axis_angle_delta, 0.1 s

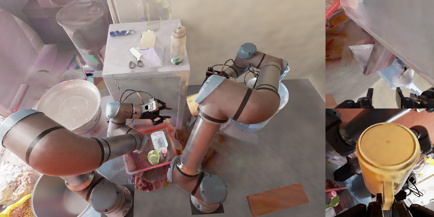R 437 -232 488, -50 85 -18, 39 40 83, 15. L 388 -64 415, 18 -87 -46, 73 -19 65, 40. Camera -101 -24 1202, 55 -1 -83, -5 -100 -2

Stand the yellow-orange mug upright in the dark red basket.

right position: -1.8 1.8 2.1; rotation: 0.98 0.09 -0.20 7.4; gripper: 0.0
left position: 0.9 -3.2 9.0; rotation: -0.89 0.28 0.37 18.1; gripper: 4.0
